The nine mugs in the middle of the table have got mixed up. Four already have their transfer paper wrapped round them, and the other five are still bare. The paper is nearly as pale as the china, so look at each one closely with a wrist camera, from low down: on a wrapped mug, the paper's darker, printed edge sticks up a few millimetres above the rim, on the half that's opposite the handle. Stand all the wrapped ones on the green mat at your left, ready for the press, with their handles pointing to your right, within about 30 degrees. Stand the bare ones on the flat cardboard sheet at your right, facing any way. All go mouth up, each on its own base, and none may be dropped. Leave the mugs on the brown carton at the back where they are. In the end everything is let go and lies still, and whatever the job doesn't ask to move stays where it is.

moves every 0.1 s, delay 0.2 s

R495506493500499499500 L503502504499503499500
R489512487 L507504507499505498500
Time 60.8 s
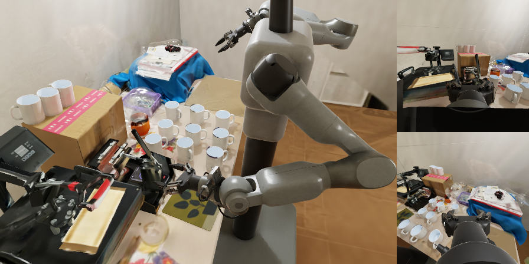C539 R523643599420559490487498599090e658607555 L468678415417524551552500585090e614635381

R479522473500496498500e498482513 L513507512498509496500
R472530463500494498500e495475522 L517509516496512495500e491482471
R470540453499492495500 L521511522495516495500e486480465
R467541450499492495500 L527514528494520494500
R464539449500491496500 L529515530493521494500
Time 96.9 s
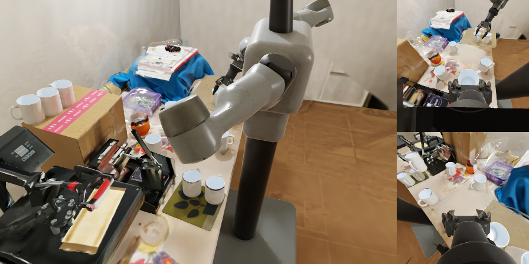C539 R523702570450581468451504587089e638593586 L493688468501577564600501497077e504585349

R452498445499507499500 L482490443501481500490
R453498445500507500500 L475488443501481501490
R454498444501506501500e373470549 L474489440499481500490
R458501444502506500500 L475502446498481500490
R462504441504504499500 L478513455498481500490e527496505
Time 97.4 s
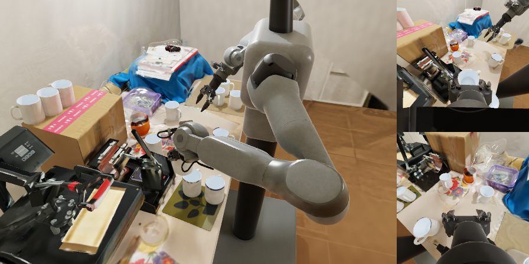C539 R497701546445581478471506595089e607597603 L485683437481577561596500529077e562609336

R464506437503504500500 L487533470499484499490e510493501
R461504434502505501500 L493549481498486499490
R461505436502506501500 L503560492499490497490
R458502435501506502500e416534449 L503561499500495497490
R461501439500506501500e433532448 L503551499500498498490e472502495
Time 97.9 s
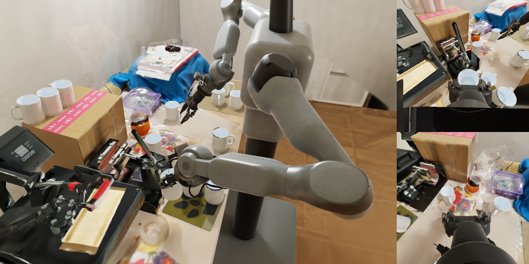C539 R476701522441580494490500600089e541591601 L476697419463578550583502556077e573609338

R463501444500507500500 L502540499e474500495
R472500458500505501500 L503524499
R479499468500503501500 L503513499
R491501486 L501505500
R495500494 L501502501
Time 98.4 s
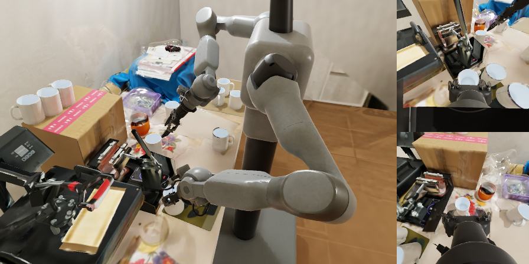C539 R459702498439579503503499600089e512603578 L477716419463579550581501559077e564612337

R500501500
hold
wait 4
R494508501 L500500500499500500514
R489516502 L500500500499500500513
R485524503 L502495498500500500511
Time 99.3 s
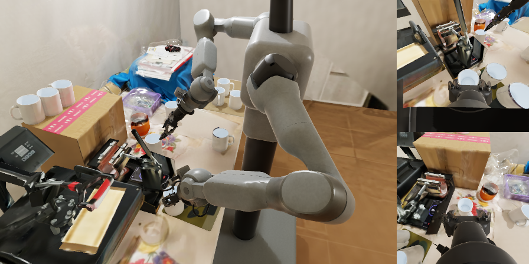C539 R457702495439579503504499600089e509604574 L477717419463579549581501559077e564612337

R482528502 L505493493
R483526502 L508484488
R485523502 L511478484e524481501
R490516501 L512474482e528480503
R494510501 L513474482
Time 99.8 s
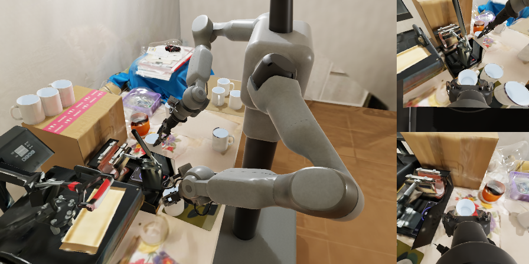C539 R449714496439579504504499600089e508609572 L479712416463579550581501559088e568609337

R496505499 L509480485
R498503499 L506486488
R499501499500499500460 L504493493
R500501499499499500460 L502499497
R500500500500500500460
